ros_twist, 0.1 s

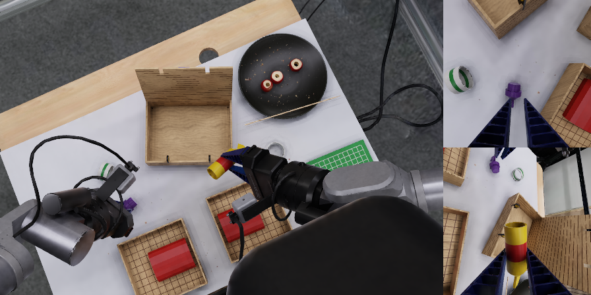R 289 -40 138, 56 55 -62, 73 3 68, 30. L 303 198 58, 8 -33 -94, -88 -46 9, 21. Camera 171 29 1129, 15 -7 -99, -43 -90 0

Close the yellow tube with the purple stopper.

right_twist: {linear: {x: 0.000, y: 0.000, z: 0.000}, angular: {x: 0.00, y: 0.00, z: 0.00}}
right_gripper: {position: 0.018}
left_twist: {linear: {x: 0.013, y: 0.046, z: -0.020}, angular: {x: 0.07, y: -0.41, z: -0.98}}
left_gripper: {position: 0.020}
